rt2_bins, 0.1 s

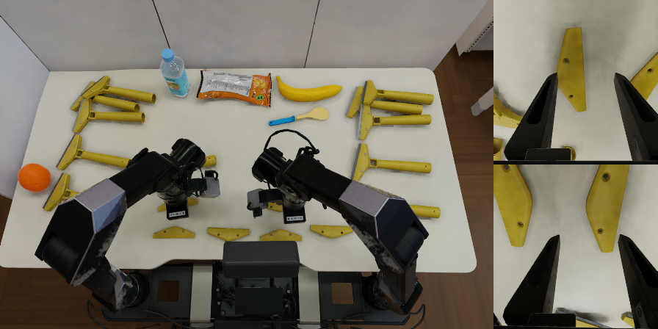R 199 -86 37, 0 0 -100, 100 7 0, 51. L 207 185 37, 0 -1 -100, -99 -15 1, 51. Camera -3 2 857, 36 2 -93, 1 -100 -2

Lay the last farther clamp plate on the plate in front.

0 128 129 128 127 129 128 119 129 129 128 128 128 126 120
